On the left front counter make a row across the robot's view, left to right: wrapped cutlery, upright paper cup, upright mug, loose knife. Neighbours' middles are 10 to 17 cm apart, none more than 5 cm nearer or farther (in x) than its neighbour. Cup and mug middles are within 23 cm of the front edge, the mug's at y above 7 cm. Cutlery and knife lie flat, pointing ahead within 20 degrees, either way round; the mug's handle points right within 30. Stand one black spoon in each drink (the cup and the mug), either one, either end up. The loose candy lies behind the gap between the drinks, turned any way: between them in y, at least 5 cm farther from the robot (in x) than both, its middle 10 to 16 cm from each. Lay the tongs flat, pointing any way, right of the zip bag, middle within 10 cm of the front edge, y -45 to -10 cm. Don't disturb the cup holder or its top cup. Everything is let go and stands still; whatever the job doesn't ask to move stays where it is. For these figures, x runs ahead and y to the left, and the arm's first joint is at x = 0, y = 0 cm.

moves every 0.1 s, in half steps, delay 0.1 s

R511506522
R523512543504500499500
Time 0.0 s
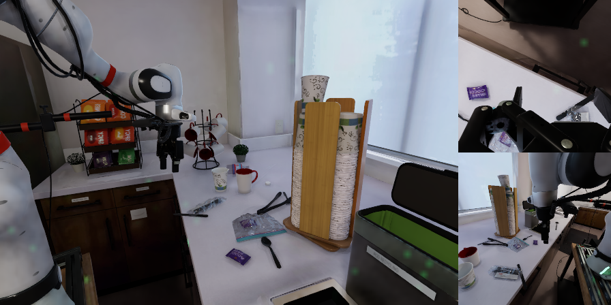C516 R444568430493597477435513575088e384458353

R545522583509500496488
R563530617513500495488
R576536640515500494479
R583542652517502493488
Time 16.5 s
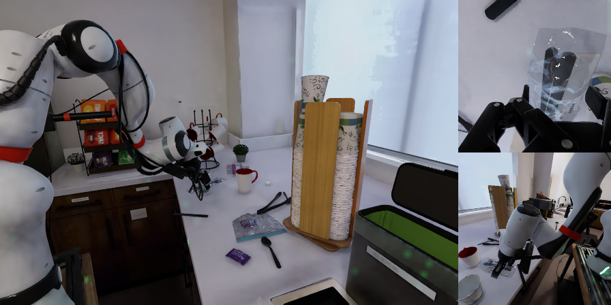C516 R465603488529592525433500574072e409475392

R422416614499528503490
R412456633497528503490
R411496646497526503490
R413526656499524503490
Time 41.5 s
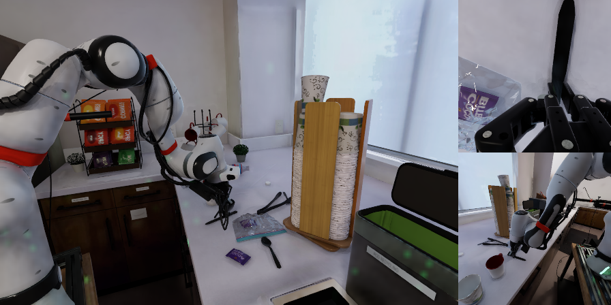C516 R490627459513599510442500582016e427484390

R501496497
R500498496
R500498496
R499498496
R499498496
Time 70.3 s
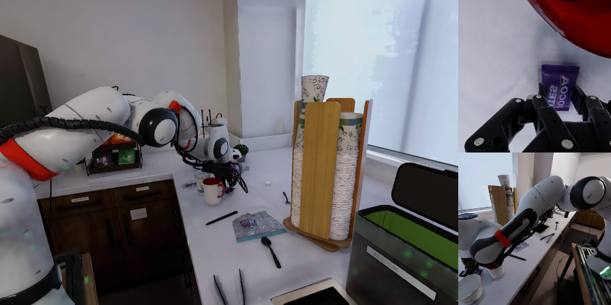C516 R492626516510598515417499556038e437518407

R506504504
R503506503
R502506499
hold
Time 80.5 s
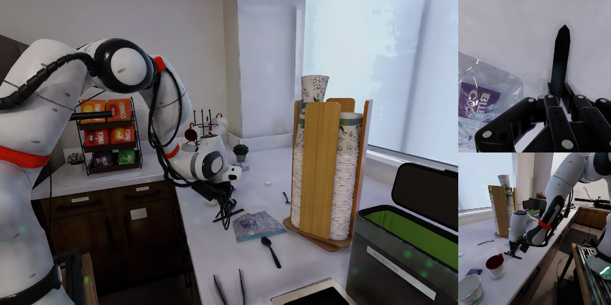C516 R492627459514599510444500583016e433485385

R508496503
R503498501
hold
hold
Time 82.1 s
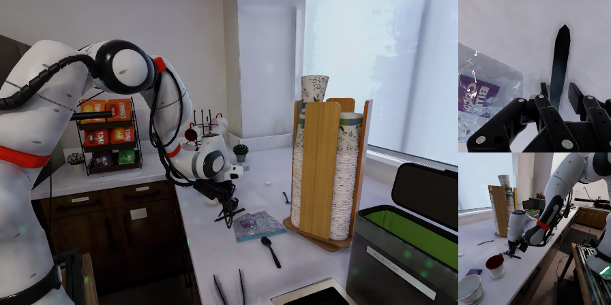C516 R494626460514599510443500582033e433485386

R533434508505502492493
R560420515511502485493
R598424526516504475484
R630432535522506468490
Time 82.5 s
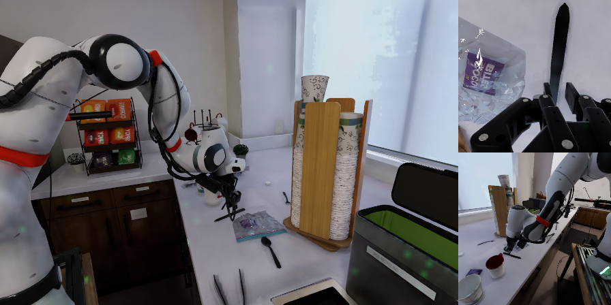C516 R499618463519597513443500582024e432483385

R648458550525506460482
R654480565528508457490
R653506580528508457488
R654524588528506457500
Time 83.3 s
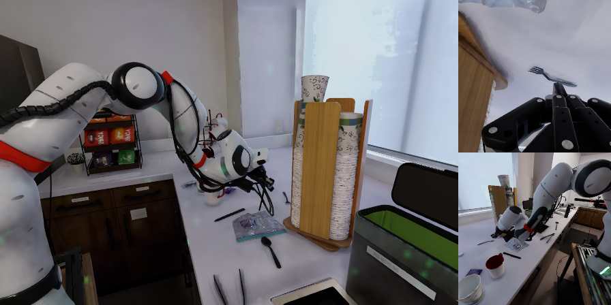C516 R543608477556577530450502587000e436501399

R605534560515500483500
R590532549512500491500
R570538535509500496500
R554544524508500499500
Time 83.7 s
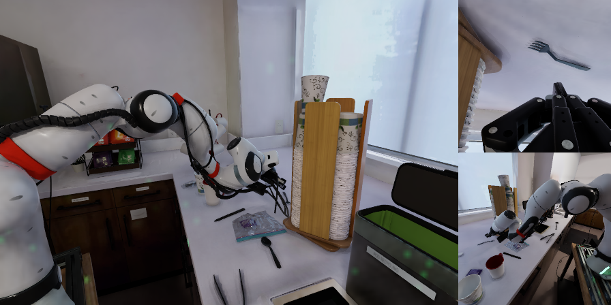C516 R557611485562571533450502587000e441516403

R537538513
R524532508
R514526503
R509520501
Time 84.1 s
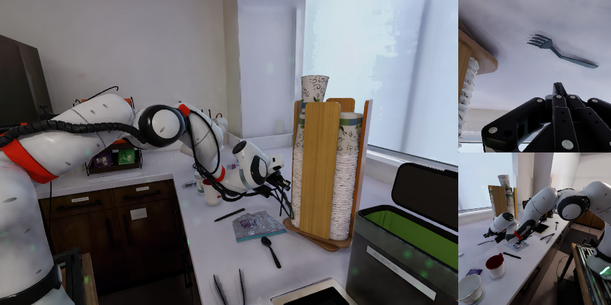C516 R562614488563570535451501587000e445524402

R506518498
R505520496
R504518494
R503514497
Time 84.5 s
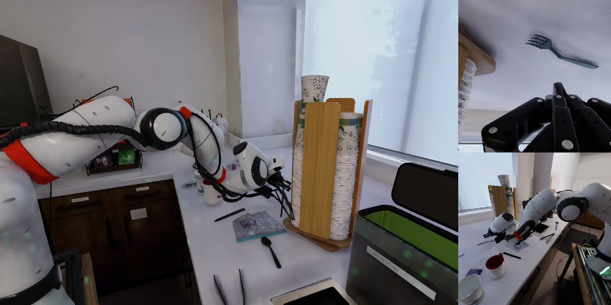C516 R563615488562570535451500587000e446525401

R502506499
hold
R497498503
R496496501
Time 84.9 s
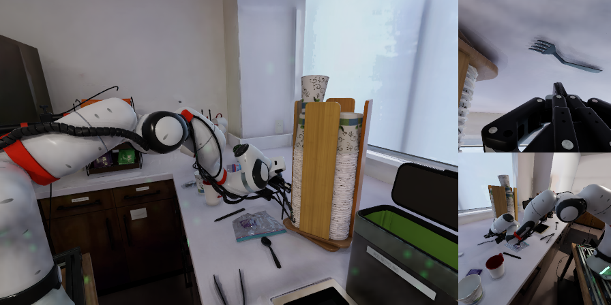C516 R563616488562570536451500587000e447527401

hold
hold
hold
R496514501
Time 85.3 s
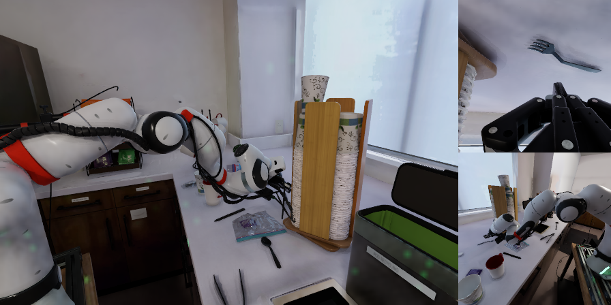C516 R563616488562570536450500587000e447527401

R497528503
R500542506
R506550510
R511544513
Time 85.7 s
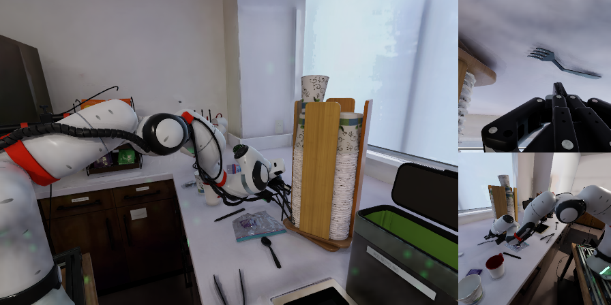C516 R563619488562570535450500587000e447528401

R515538511
R516526509
R515520505
R509522501
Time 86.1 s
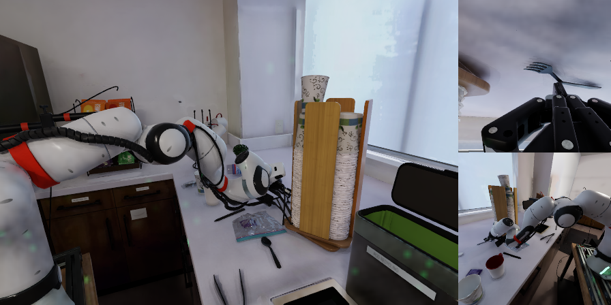C516 R564623489562569536449501586000e447535401

R506522500
R493522498
R483522496
R469522497500504504500
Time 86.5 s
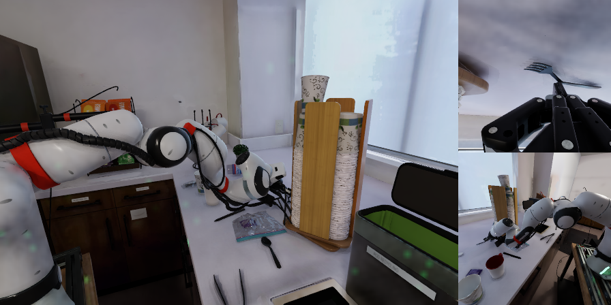C516 R564623490563569537449501586000e448536401

R456522498500504504500
R440522495500506504500
R430522491498506507500
R423522485497508508500
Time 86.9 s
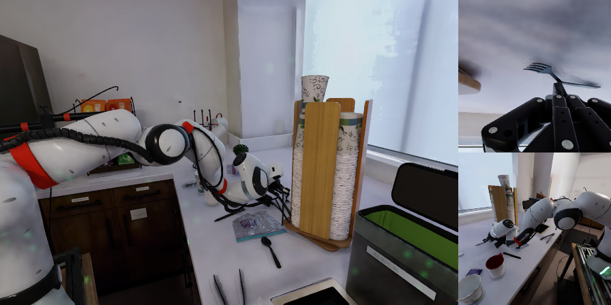C516 R561623492563567539447501585000e446535403

R419522480497508510500
R419522474497510510500
R422522470497510510500
R427522468497510510500
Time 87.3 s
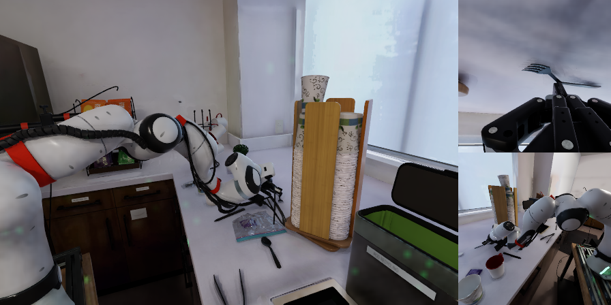C516 R553623494563567539447501585000e440531408

R429522467497510510500
R438518468499510509500
R452508471500510506500
R466500473500510506500
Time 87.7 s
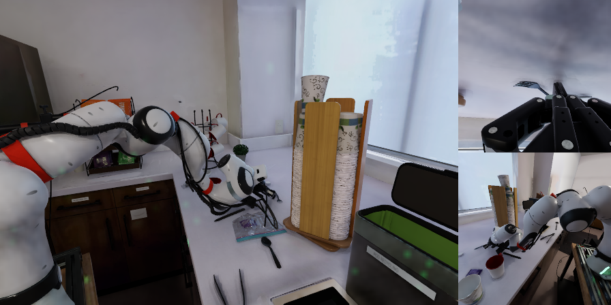C516 R546626493562568538447501585000e435528412

R471500475500508506500
R477492475500508504500
R480484476500508504500
R477470475500508504500
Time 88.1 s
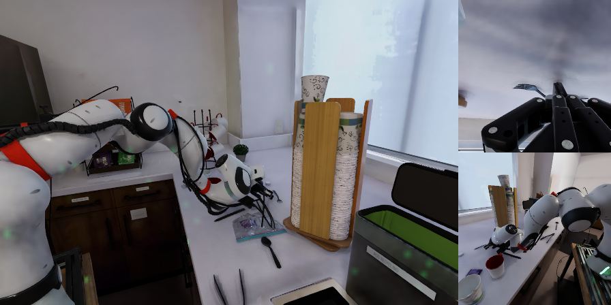C516 R544626492562569537447501585000e433526413

R475456475501508504500
R475444473501508504534
R474440472501508504534
R475448473501506504530
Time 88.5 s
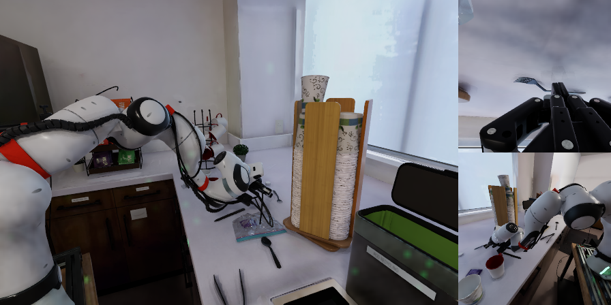C516 R542622492562569537448501585009e431522413

R476460473500506504520
R480474476499506503511
R482482477
R485488478
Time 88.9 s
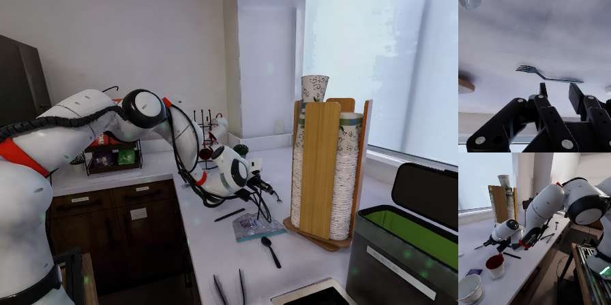C516 R541618491562569537449500586034e430517413

R486488482
R489486483
R491486482
R492486484
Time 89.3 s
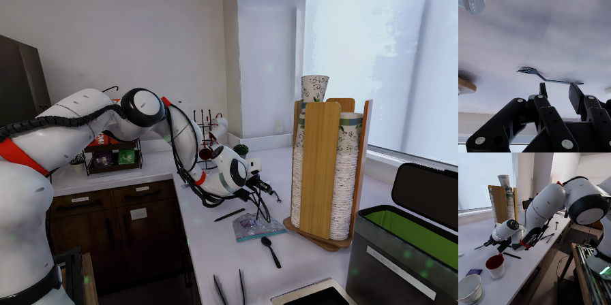C516 R540617490562569536449501586035e428516413

R493492488
R495498493
R497502497
hold
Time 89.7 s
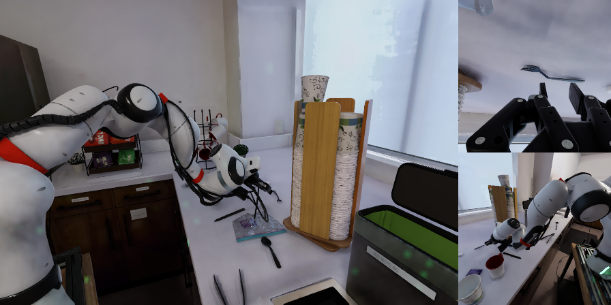C516 R539616488563570535451501587035e427514413

hold
R503500503
R504500505
R503500503
R503500503
R503500503
R503500503
R503502503
R503502503
R503502503
R503502503
R503502503
R503502503
R503502503
R503502503
R503502503
R503502501
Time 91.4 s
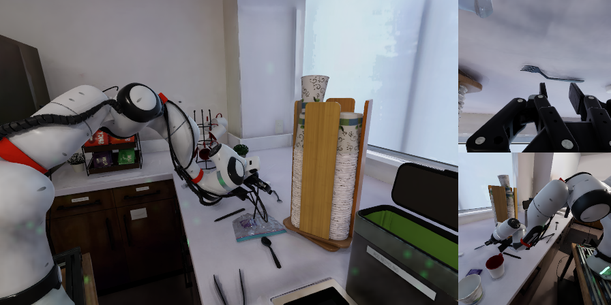C516 R539616488563570535451500587035e427514413

hold
hold
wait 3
R510500503505508507500
R517500506510516513500
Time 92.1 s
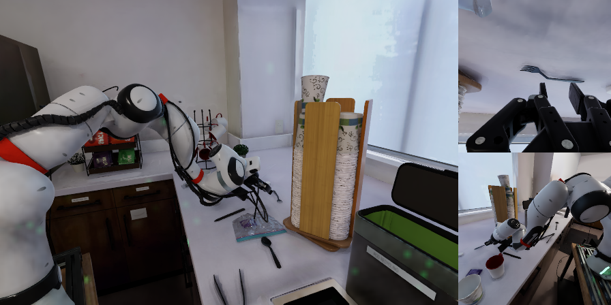C516 R539616488563570535451500587035e427514413

R521500509519534527500
R519498510527546537500
R513494512532556543500
R507488512533560547500
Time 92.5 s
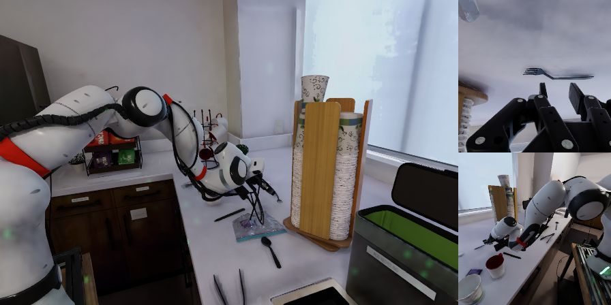C516 R543617489560573532466488593035e431515410

R502486510536560548500
R499484509536562548500
R498486507536562548500
R498488507534562549500
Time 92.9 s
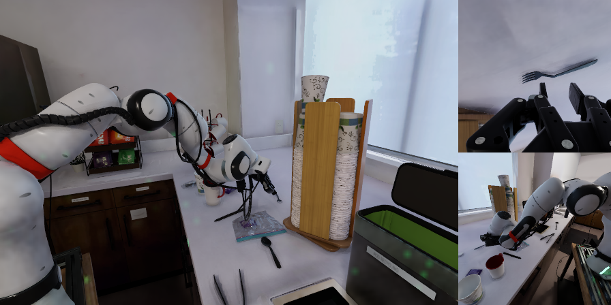C516 R545616490552580529499467594035e435514407

R498488507535562551500
R499488509535564551500
R501488508535564551500
R502490510534564549500
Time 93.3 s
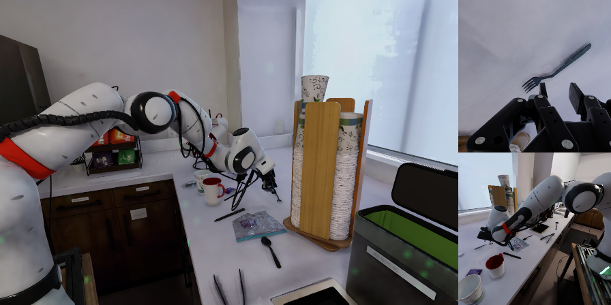C516 R546615490541587529536456582035e439515404

R502494512534564549500
R505498513535564546500
R508500514535562546500
R508500514534562549500
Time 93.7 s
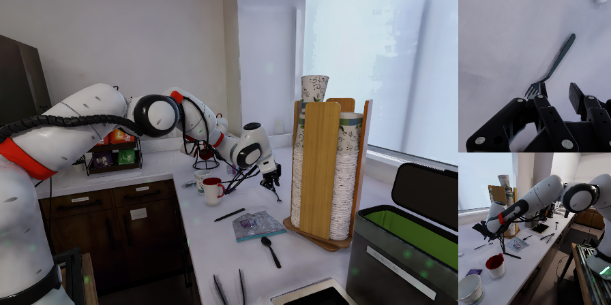C516 R547614491530589534568455558035e442516402

R510500515534564549500
R511500517534564549500
R507510519529554542500
R503520518525544536500
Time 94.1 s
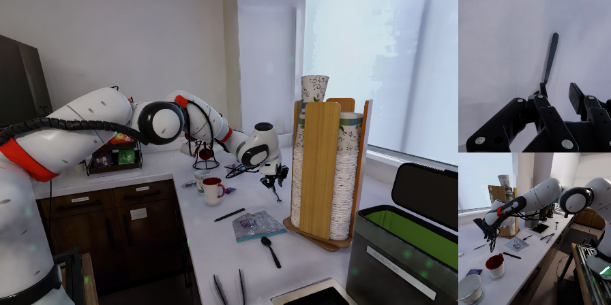C516 R549614492521589541590466527035e445520400

R498518516516530524500
R496514512508518516500
R494504511504512511500
R495498508503508507500
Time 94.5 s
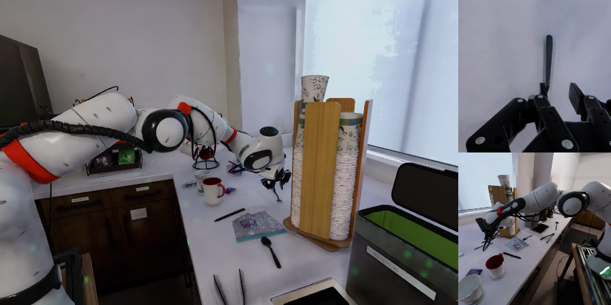C516 R550616493518587546595473513035e447524399

R494496507501508508500
R493496505501506508500
R494498502500504506500
hold
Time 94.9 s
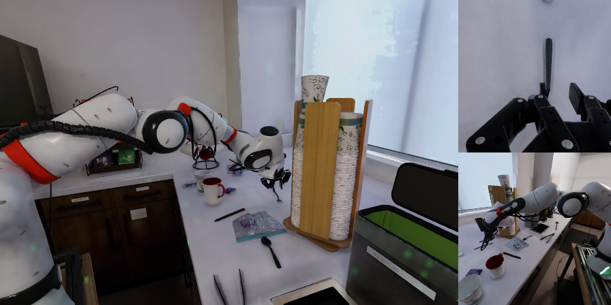C516 R549616494517587546596475510035e447524399

hold
hold
hold
hold
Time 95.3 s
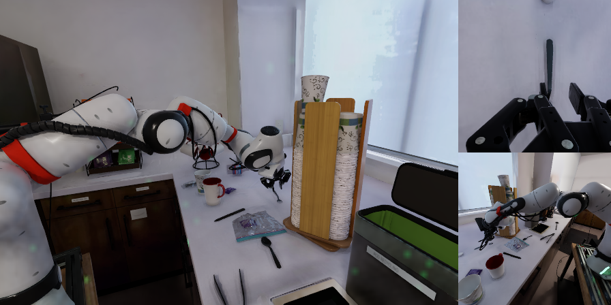C516 R549616494517587546597477509035e447524399

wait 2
R504516509499502498500
R507532519
R506546521
R506554521
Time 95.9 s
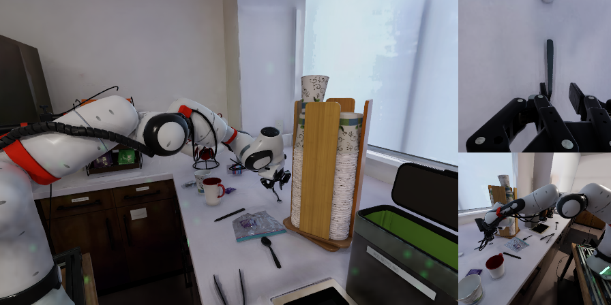C516 R549618495516587546597477509035e447527399

R505548519
R505538517
R504524516
R501514514
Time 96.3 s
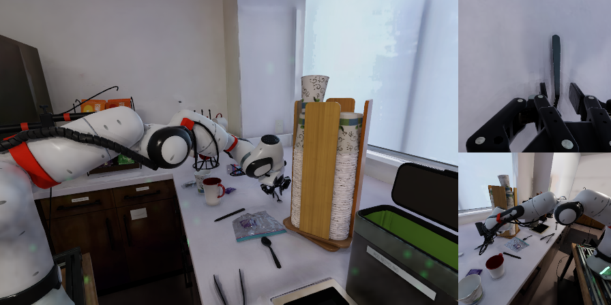C516 R550625497517587546597477508035e448534400

R500506511
R498508507
R498508505
R496508506
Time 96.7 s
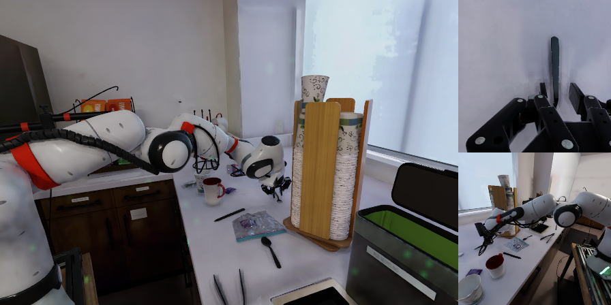C516 R550626497517587547597477508035e448537400

R495508504
R495508504
R495504504497502499466
R496502501497502499466
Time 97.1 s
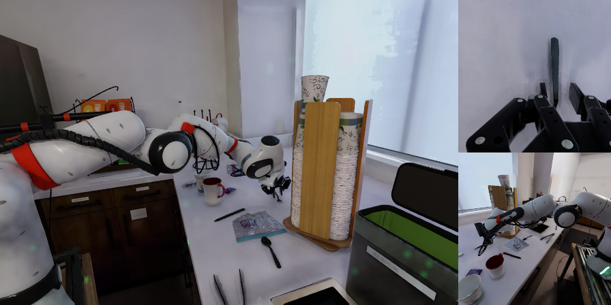C516 R550626498517587546597477508033e448537400

R498502501497502499469
R499500498497500499480
R503500497497500499491
R503500497497500499494
